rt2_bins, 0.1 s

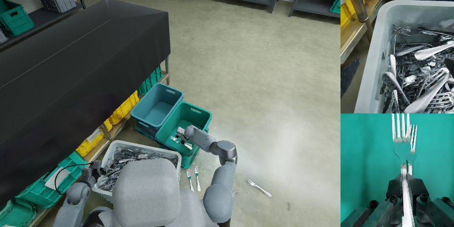R 643 -188 119, 31 16 -94, 81 -55 18, 8. L 413 337 361, 77 -20 -61, -26 -97 -1, 101. Camera -107 -56 1471, 62 -4 -79, -10 -99 -3

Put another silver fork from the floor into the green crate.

0 129 128 124 124 130 127 255 128 128 128 128 128 128 0
